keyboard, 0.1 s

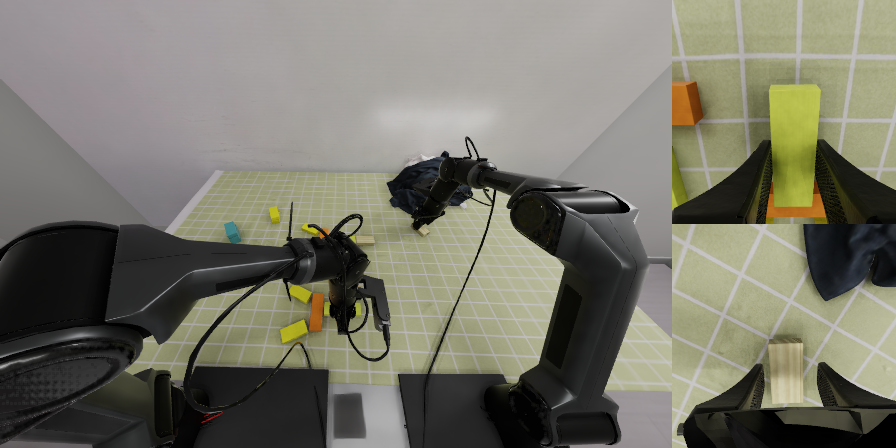R 304 475 451, -3 100 9, 88 -1 47, 45. L 19 471 164, 1 100 0, -2 0 -100, 28. Camera 504, 1 73 68, 100 -1 0

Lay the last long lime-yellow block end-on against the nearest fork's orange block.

R> f2 L> f2 s1 x28
